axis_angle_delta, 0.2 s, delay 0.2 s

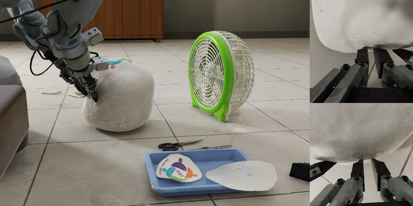R 270 -40 128, 39 41 -82, 15 -91 -39, 14. L 262 29 132, 49 -37 -79, 13 -86 49, 11. Camera -77 -1175 424, 43 86 -26, 89 -45 0

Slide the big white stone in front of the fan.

right position: 1.7 0.1 0.4; rotation: 0.27 -0.79 -0.55 2.1
left position: 1.6 0.4 0.3; rotation: 0.20 -0.71 0.67 2.4; gripper: 1.2
